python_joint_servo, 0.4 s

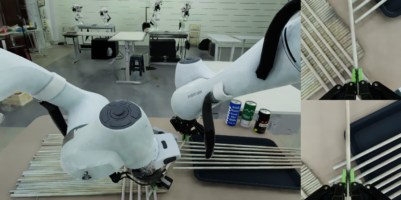R joints 20 10 6 -119 -14 133 68, 541 -163 69, 15 -9 -98, -50 -86 0, 6. L joints -53 -6 -3 -144 25 158 -48, 306 -32 70, 34 -19 -92, -51 -86 -1, 6. Camera -89 -15 554, 89 0 -45, 1 -100 2
right.servo_j([0.354, 0.174, 0.105, -2.077, -0.249, 2.318, 1.179])
right.gripper.move(0.006)
left.servo_j([-0.927, -0.103, -0.051, -2.517, 0.440, 2.752, -0.835])
left.gripper.move(0.006)

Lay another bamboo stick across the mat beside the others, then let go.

right.servo_j([0.382, 0.279, 0.170, -1.952, -0.248, 2.336, 0.889])
right.gripper.move(0.000)
left.servo_j([-0.916, -0.042, -0.177, -2.408, 0.581, 2.549, -1.409])
left.gripper.move(0.000)
